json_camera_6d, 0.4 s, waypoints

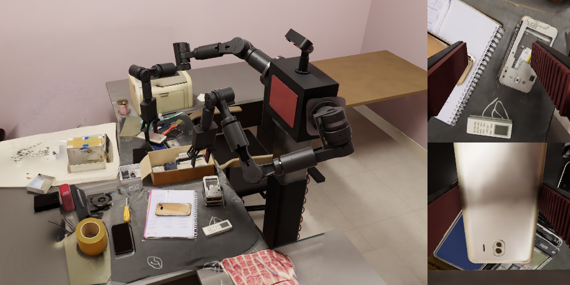R -334 -32 2164, 0 83 56, 43 -51 75, 70. L -61 86 1763, -13 69 71, 87 -27 42, 59. Camera 1282, 0 -83 -56
{"right": {"position": [-0.334, -0.032, 2.164], "rotation": [-0.901, -0.243, 0.358, 0.433, -0.506, 0.746], "gripper": 0.070}, "left": {"position": [-0.061, 0.086, 1.763], "rotation": [-0.477, -0.676, 0.562, 0.869, -0.267, 0.417], "gripper": 0.059}}

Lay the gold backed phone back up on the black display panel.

{"right": {"position": [-0.364, -0.036, 2.125], "rotation": [-0.805, -0.333, 0.491, 0.593, -0.445, 0.671], "gripper": 0.029}, "left": {"position": [-0.061, 0.086, 1.763], "rotation": [-0.477, -0.676, 0.561, 0.869, -0.267, 0.417], "gripper": 0.059}}
